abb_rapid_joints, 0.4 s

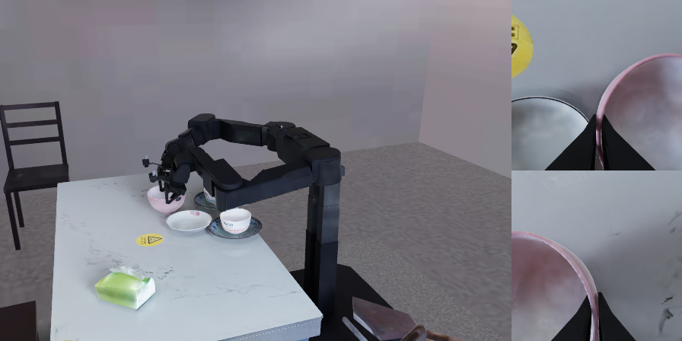R joints -90 44 88 -101 -111 -57 54, 629 -197 81, 35 19 -92, -3 -98 -21, 6. L joints 84 -6 -78 87 97 78 -59, 630 -56 86, 34 -22 -92, -2 -97 23, 5. Torso joints 180. Base. Camera 902 1688 841, -32 -88 -34, -94 34 0
T_ROB_R: MoveAbsJ [-90.3,43.6,88.2,-100.8,-110.5,-57.4,53.9], vmax, fine, tool0;
T_ROB_R: g_MoveTo 6.0;
T_ROB_L: MoveAbsJ [84.2,-6.0,-78.5,87.0,97.2,78.5,-58.6], vmax, fine, tool0;
T_ROB_L: g_MoveTo 5.0;
Set_torso [179.9];
Set_base [0.0,0.0,0.0];

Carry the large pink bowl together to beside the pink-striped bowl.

T_ROB_R: MoveAbsJ [-94.5,37.0,87.9,-96.5,-111.2,-60.2,55.9], vmax, fine, tool0;
T_ROB_R: g_MoveTo 0.0;
T_ROB_L: MoveAbsJ [88.7,-11.0,-78.8,87.0,98.1,74.4,-61.9], vmax, fine, tool0;
T_ROB_L: g_MoveTo 0.0;
Set_base [0.0,0.0,-0.1];
